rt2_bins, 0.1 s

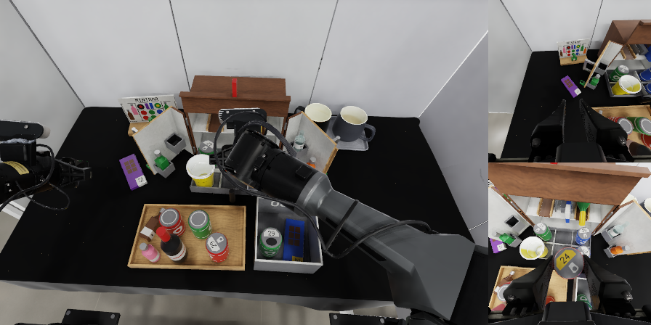R 345 -47 198, 60 4 -80, 8 -100 0, 50. L 296 297 222, 68 -2 -73, -3 -100 0, 23. Camera 21 -49 638, 57 1 -82, 2 -100 0

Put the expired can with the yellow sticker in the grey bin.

0 124 125 129 129 128 128 138 128 128 128 128 128 128 193
